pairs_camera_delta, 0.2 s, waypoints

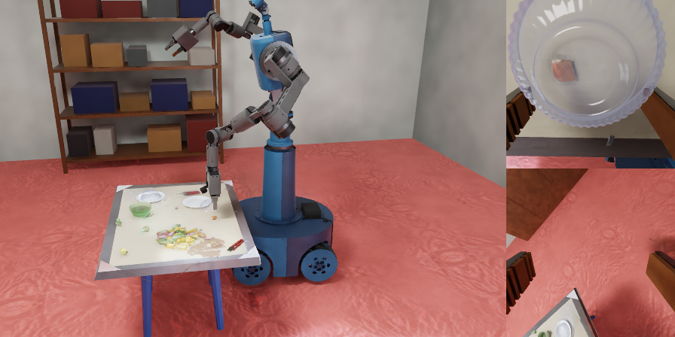R -447 -637 2485, -78 61 16, 36 21 91, 68. L -165 147 1937, 0 94 34, -20 -34 92, 65. Base. Camera 865, 0 -94 -34

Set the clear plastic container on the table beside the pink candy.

R: position x=+0 y=+0 z=+0 rotation rx=+0.0 ry=+0.1 rz=+0.0 | L: position x=+25 y=+17 z=-44 rotation rx=+0.1 ry=-3.0 rz=-1.1 grip=-7 | base forward=+0 left=+0 turn_left=+0.0
